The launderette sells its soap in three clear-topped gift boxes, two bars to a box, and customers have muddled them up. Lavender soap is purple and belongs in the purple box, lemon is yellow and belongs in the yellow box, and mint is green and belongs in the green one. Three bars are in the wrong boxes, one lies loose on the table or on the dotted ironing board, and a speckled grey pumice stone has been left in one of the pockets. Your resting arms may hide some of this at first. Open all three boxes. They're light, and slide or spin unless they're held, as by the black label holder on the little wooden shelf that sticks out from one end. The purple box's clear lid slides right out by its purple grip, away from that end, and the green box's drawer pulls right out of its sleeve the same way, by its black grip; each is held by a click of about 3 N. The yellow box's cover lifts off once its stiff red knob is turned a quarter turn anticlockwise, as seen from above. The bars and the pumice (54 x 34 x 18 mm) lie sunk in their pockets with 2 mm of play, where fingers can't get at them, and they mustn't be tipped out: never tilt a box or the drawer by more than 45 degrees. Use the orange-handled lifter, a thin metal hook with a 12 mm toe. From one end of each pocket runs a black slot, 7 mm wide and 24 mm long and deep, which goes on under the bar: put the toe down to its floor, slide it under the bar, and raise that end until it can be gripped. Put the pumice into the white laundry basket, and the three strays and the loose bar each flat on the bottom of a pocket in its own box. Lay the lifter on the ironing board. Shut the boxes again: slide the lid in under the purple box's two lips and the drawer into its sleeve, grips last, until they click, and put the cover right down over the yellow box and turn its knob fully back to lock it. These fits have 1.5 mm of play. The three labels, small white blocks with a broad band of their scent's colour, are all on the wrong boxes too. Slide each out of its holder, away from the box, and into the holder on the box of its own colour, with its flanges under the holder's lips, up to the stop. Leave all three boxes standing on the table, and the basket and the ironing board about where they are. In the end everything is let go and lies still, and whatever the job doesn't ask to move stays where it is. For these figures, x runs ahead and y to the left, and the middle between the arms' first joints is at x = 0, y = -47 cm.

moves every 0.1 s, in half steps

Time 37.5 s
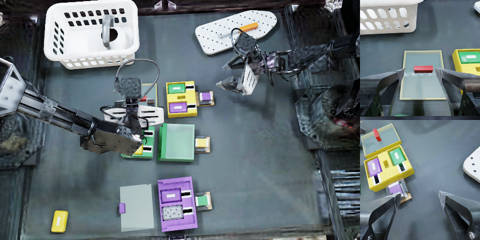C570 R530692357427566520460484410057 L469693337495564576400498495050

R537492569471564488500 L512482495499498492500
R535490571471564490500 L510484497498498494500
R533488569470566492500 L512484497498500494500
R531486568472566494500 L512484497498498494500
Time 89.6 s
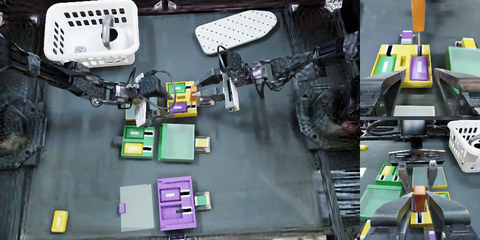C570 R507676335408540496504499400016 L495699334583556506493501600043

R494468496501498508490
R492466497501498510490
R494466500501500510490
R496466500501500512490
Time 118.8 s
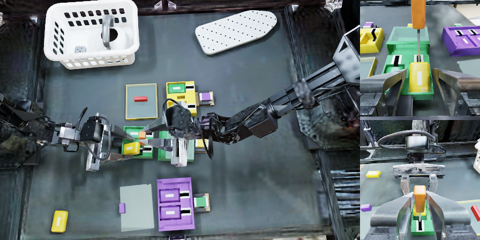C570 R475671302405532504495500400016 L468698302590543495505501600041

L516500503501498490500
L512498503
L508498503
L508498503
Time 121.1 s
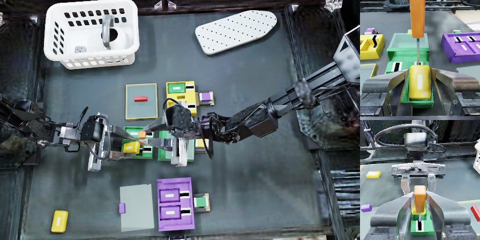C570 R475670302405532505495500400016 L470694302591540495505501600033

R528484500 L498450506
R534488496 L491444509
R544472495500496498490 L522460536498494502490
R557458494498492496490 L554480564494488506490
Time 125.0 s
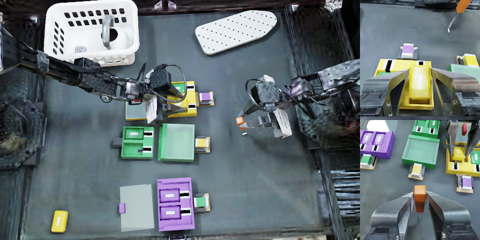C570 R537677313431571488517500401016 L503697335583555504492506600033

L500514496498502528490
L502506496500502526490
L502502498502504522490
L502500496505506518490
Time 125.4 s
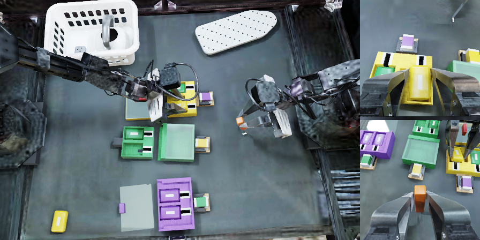C570 R537677313431571488517500401016 L503699335574567502489509599033

L502500496507508515490
L502498496507508513490
L504498496509508509490
L502498498510508505490
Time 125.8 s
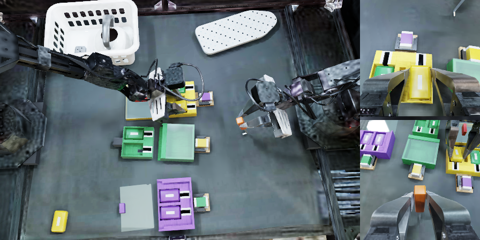C570 R537677313431571488517500401016 L503699335569572501491507599033

L504498496508506501490
L504496496
L504496496
L504498498
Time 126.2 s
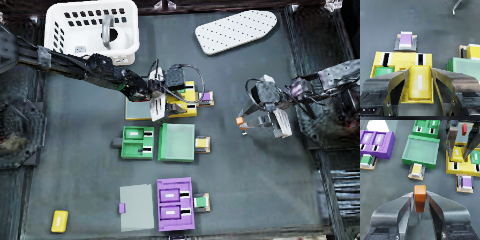C570 R537677313431571488517500401016 L503699335569573502492505600033

L504496500
L502498498
hold
hold
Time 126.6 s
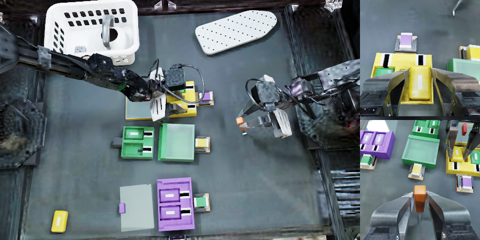C570 R537677313431571488517500401016 L503699335569572502492505600033

R498482502501498516490 L496500498
R496462504504496530490 L494502500
R487450515505500540490 L492502497
R480450525509502541490 L488506497
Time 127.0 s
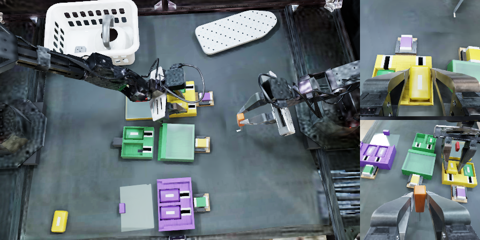C570 R537671314421561487518503402016 L504698335570572502493504600033

R462462555513512537490 L484508497
R448474579516520533490 L482510497
R435484596514524529490 L480510497
R433488602512522527490 L480510497
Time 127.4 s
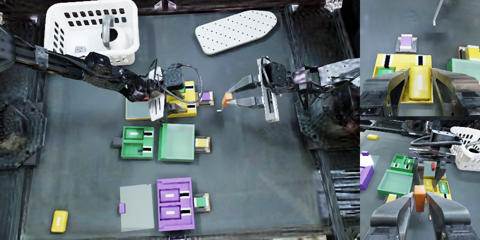C570 R527666328409542502504514401016 L503698335570571502493504600033

R429486601502512524490 L482512497498498504514
R425480601492504524490 L484510499498498504509
R431484591483490517490 L484512499498500504507
R438490580477480512490 L482514497
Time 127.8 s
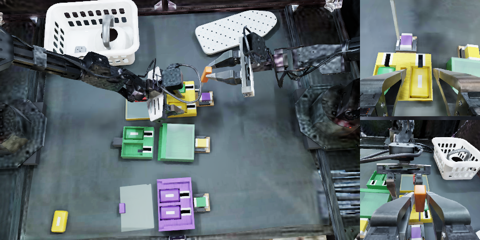C570 R515665345405531502500505400016 L502698335570571502492504600042

R456510555485482507490 L484508497498500498500
R472528534496488504490 L486502497498498494500
R485522511500492502490 L488494499497494486500
R492504505 L488488499495494482500
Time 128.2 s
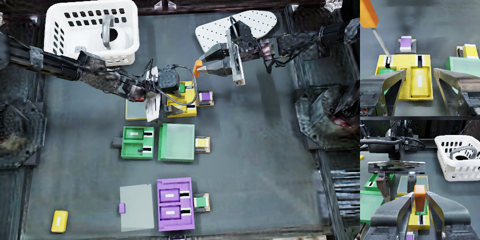C570 R511669351405530494507499400016 L502696335575567503495501600042

R496494506 L486476499494492477500
R496492506 L482464501494492477500
R496492506 L472470526495486486500
R496490506 L460480551497482492500
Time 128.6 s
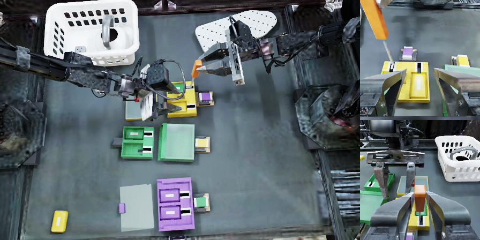C570 R510669351405530493507500400016 L500689334582557504493503600042

R498494504 L454510579500472500500
R500496502 L453532593502466502500
R500496502 L469552568500476504500
R500496502 L479568545496486504500
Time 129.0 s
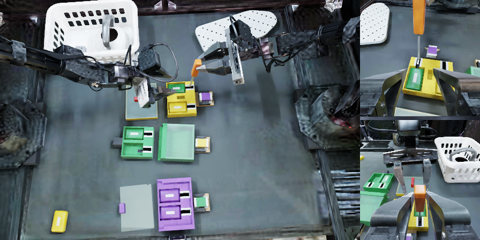C570 R510669351405529493507500400016 L496689347582555517478501598042

L484560521496494506500
L487540511498496506500
L487528507498498506500
L488526505
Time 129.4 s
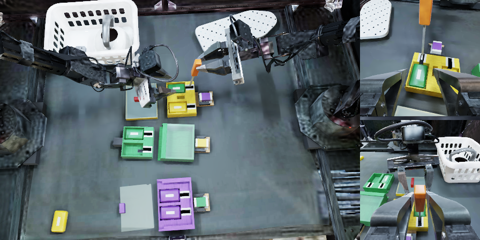C570 R510669351405529494507501400016 L495693350581556518476502597042

L488524503
L488524505
L490520505
L492512503
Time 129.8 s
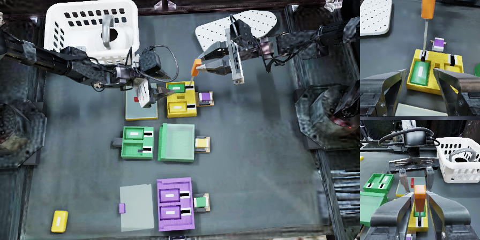C570 R510668351405529494507501400016 L495696350580557519476502597042

L494508500
L496504498
hold
hold
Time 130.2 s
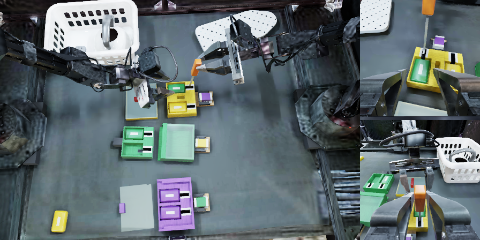C570 R510668351405529494507501400016 L494696350580557518476502597042

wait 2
R500504502 L498508500
R500508500500500498490 L498514500
R502512500 L498516500
R502516500500500496490 L500514500
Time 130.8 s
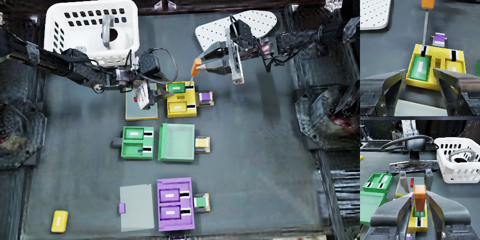C570 R510669351405529494507501400016 L494699350580558518476503597042

R502514500 L500508500
R502512498 L500504500
R502510498
R502510498
R502510500
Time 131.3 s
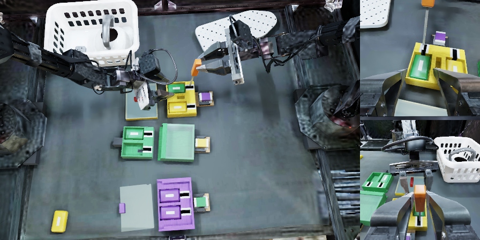C570 R510669352405530494507502400016 L494700350580558518476503597042

R500510498
R500506498
R502504500
hold
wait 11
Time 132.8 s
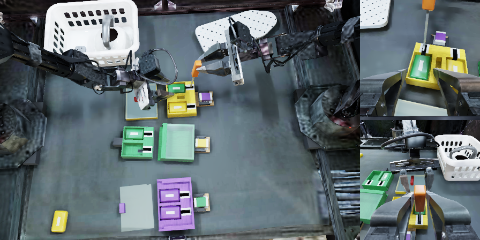C570 R510670351405531494507501400017 L494700350580558518476503597042

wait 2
R500504500
R500508500498500498490
R500514500
R500516498496500496490
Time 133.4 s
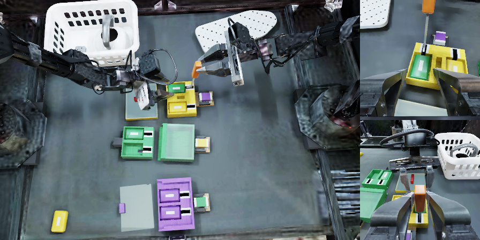C570 R510672351405532493507500400017 L494700350580558518476503597042

R500516500
R498516500498500496490
R498512500
R496510498
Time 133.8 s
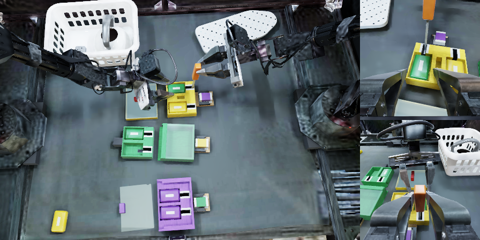C570 R510674351406534493507499400017 L494700350580558518476503597042

R492510497502500498490
R490510497504500498490
R486510495
R488504495
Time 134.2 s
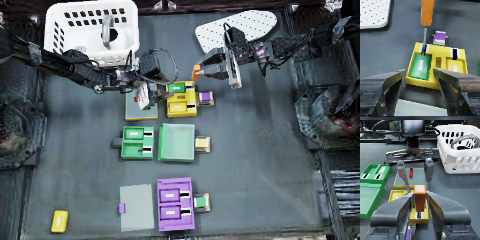C570 R510677352406535494506500400017 L494700350580558518476503597042

R490498495
R492496497
R492496495
R492496495
R492496495
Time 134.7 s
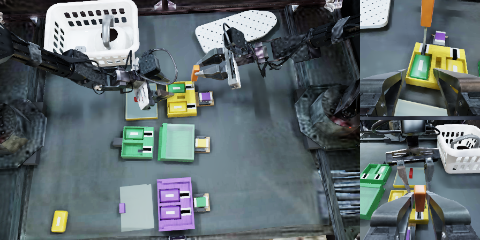C570 R509677352406535494506500400017 L494700350580558518476503597042

R494496498
R496498498
hold
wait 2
R494500500
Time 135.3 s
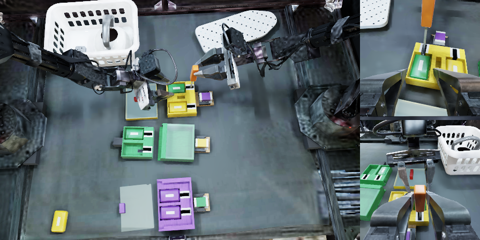C570 R509676351406535494507501400017 L494700350580558518476503597042

R490500499
R486500499
R486498499
R486498499
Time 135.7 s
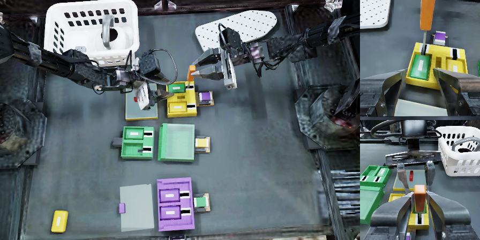C570 R506676351406535494507501400017 L494700350580558518476503597042

R486500499
R492500499
hold
R498492500
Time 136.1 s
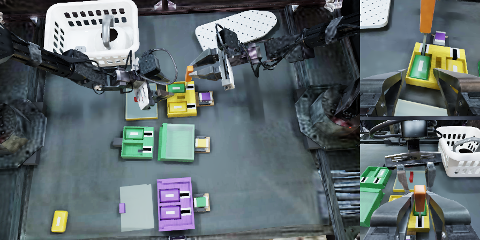C570 R505677351406535494507501400017 L494700350580558518476503597042

R500486502
R500482500
R502476500
R502474500
